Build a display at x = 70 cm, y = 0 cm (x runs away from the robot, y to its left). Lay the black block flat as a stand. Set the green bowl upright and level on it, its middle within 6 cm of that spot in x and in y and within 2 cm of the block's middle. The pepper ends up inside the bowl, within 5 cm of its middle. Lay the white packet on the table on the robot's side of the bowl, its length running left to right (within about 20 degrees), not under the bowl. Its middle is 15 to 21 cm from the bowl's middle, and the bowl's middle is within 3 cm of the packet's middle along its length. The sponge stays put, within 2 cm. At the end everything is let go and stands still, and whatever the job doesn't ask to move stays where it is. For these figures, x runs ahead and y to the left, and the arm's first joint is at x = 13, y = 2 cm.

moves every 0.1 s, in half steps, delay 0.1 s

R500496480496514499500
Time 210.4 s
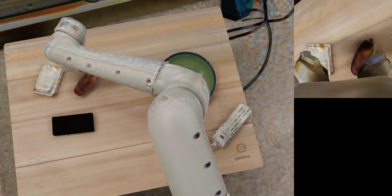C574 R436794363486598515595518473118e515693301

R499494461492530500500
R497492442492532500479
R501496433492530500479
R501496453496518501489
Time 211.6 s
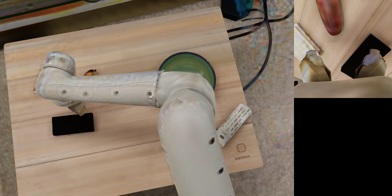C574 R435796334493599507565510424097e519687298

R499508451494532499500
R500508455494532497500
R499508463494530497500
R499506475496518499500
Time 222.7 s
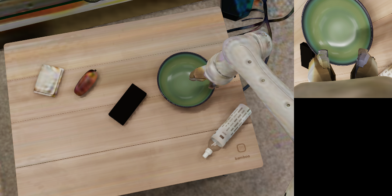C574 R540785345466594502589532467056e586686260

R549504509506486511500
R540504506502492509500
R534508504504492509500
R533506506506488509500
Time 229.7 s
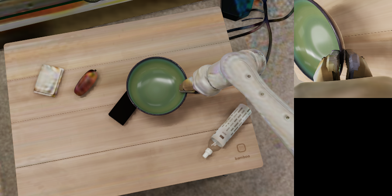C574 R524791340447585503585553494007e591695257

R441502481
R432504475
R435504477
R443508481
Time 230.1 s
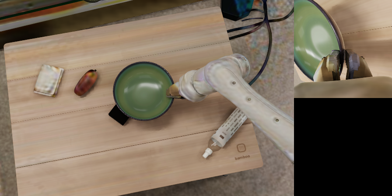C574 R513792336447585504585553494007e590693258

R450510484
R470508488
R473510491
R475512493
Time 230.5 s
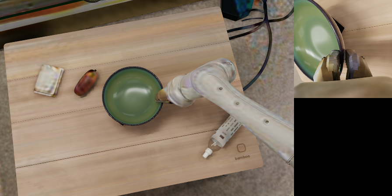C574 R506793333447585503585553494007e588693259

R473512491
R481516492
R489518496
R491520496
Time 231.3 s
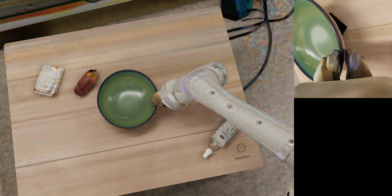C574 R501797332447585504585553495007e587695261

R496512499500498500538
R496508499500498500538
R498508498498498500529
R499508496498498500509
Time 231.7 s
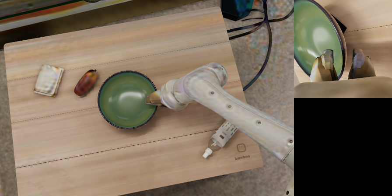C574 R501798332447585504585553495036e587695262

R499510496
R501510494
R501510494
R501510496
R501510496
R501510494
R499510494
R499510494
R501510494
R501510494
R501510494
R501510494
R499510494
R501508496
R500506498
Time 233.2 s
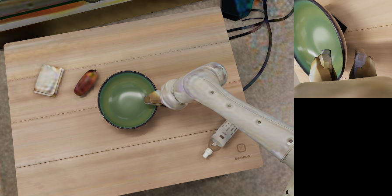C574 R501799332447585503584553495044e587696262

R500506498
R500506498
R500506498
R500504498
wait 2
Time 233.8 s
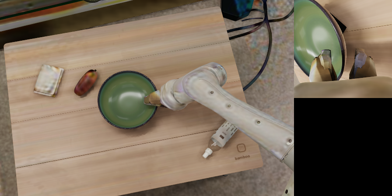C574 R501799332447585503585553495044e587695262

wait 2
R508474500
R516448499
R507428507499508494500
R493424515496514487500
R462434519496510487500
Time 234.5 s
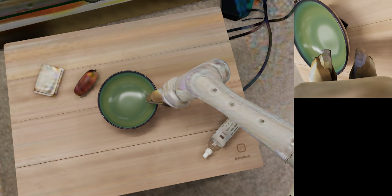C574 R502791331450586502586550490044e586690261

R443450524496508489500
R439462523496506491500
R432472524498506491500
R428480525498508489500
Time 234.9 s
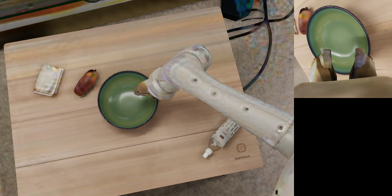C574 R493782335457590502588543482044e577683267

R422482524496506489500
R448486517499502494500
R448492515499504494500
R443498520498510491500
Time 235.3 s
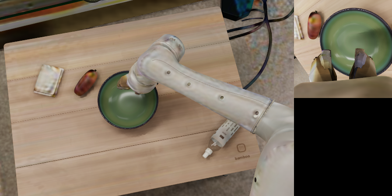C574 R481781339463593502590537476044e566681275

R427496519498506491500
R425500518496508491500
R425504520496510489500
R436506514498506491500
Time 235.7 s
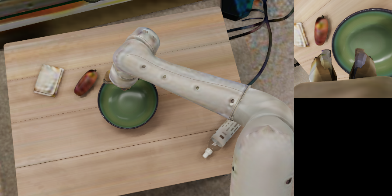C574 R470781343470595502590529467044e555681283

R435512512496506491500
R435516518496512487500
R445512510498508491500
R446516508498506491500
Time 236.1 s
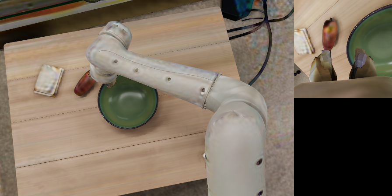C574 R458783346477597502589521460044e542683290

R448522515496514487500
R456516506498508491500
R458518504497506493500
R469522510498512489500
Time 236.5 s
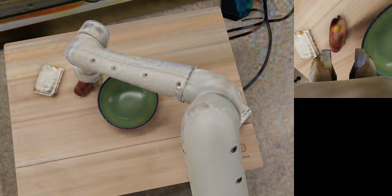C574 R450787348484599501587514453044e530686295

R469522504498508491500
R473520501498506491500
R483520505498508491500
R481520503499508494500
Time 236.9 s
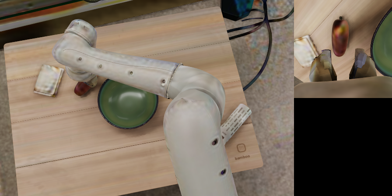C574 R446791350491600500584508447044e522689298

R485516501499506494500
R491512502499506494500
R493512503499506494500
R496514501499506494500
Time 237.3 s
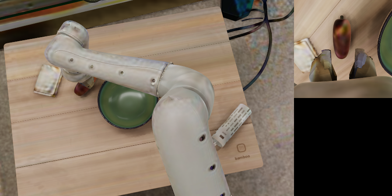C574 R444794350495600500582504443044e517691300

R496514501499508494500
R496510501499506494500
R496506501500502498540
R496502499500500500540
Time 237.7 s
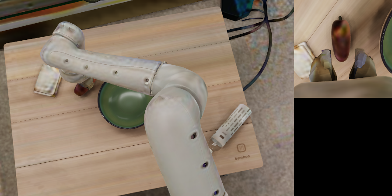C574 R443797350500600500580500440051e514693301

R500498500500500500527
R500498500500500500508
hold
hold
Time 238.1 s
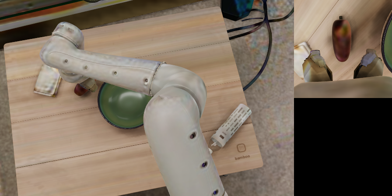C574 R443797350500600500580500440085e513693301

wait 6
R500516500
R500532500
R502542498
R502544498
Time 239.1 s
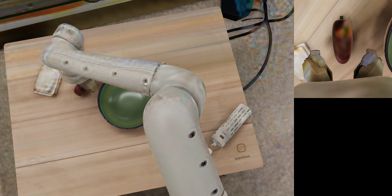C574 R443800350500600500580500440085e513694301

R502540498
R502536498
R502530500
R500528500
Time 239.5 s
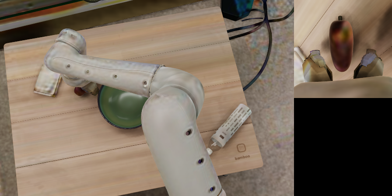C574 R443807350500600500580500440085e512698302

R500518500500502500460
R500510500500502500460
R502504502500500500460
R502502502500500500460
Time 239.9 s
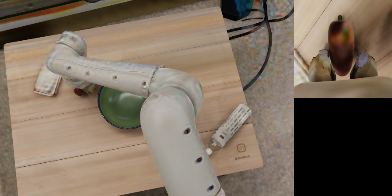C574 R443810350500600500580500439049e512700303

R502502502500500500460
R502502500500500500460
R502502500500500500460
hold
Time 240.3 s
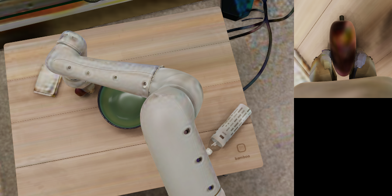C574 R443810350500600500580500440044e512699303

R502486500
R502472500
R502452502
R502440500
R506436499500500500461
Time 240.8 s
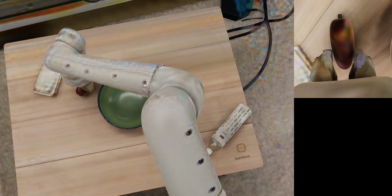C574 R443804350500600499580500440030e513696302

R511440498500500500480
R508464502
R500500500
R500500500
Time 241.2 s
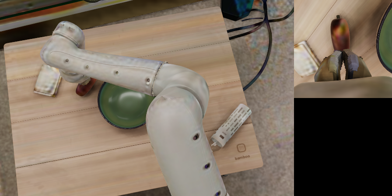C574 R444795350500600500580500440000e514691300

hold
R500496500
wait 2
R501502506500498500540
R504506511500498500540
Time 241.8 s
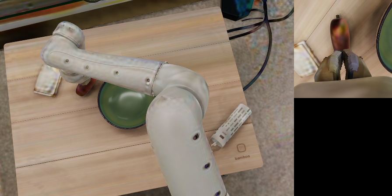C574 R444795350500600500580500440005e514692300

R506512513500498500540
R506518513500496500540
R504516511500498500534
R502514509500498500519
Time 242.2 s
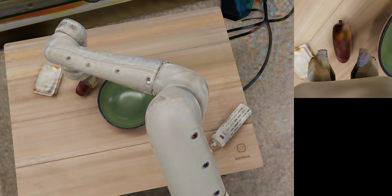C574 R445796352500600500581500442059e514693301

R501530506500498500505
R500548502
R500554498
R500550498
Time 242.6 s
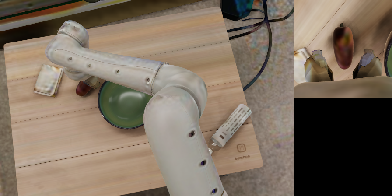C574 R445802353499600500582501442077e514696302

R502544498
R502540498
R500524498500500498460e491506502
R500512500500500498460e492498500
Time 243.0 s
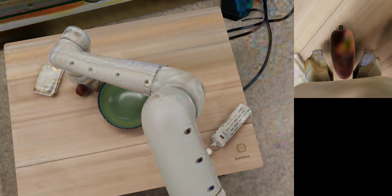C574 R445809353500600500582500442071e513700303

R498504498500500500460
R498500500500500500460
R500500500500500500460
R502500500500500500460
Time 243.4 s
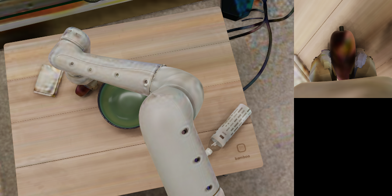C574 R445810353500600500582500442045e512700303

R500500500500500500460
R500486500
R502470500
R502452500
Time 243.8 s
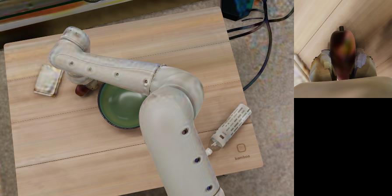C574 R445809353500600500582500442045e512699303

R502442500
R504440501
R506444499
R506466501
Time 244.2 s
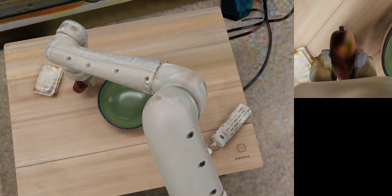C574 R445798353500600499582500442045e513693301

R504488503
hold
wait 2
R511474494
R520448490
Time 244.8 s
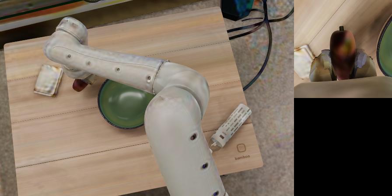C574 R446794352500600500582500442045e515690300

R540436483
R558442474
R571466471
R571486471
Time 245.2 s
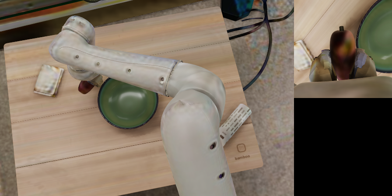C574 R454785347500600499582500443045e523683296

R558498474e547470476
R555508476e543476478
R560516475
R548514483
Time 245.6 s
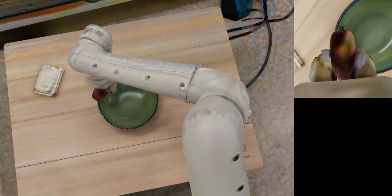C574 R465786341500600499582500443045e533678291

R544518484
R545528476
R549536477
R544534482
